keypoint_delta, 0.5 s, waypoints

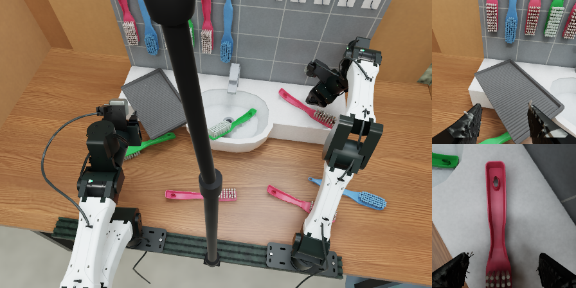R 316 802 662, -35 88 31, 64 -1 76, 57. L -246 698 508, 2 26 97, 100 -1 -2, 45. Camera 981, 0 86 51, 100 0 0

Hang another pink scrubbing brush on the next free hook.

R494510504502500496494503491 L500499496505497499496497500
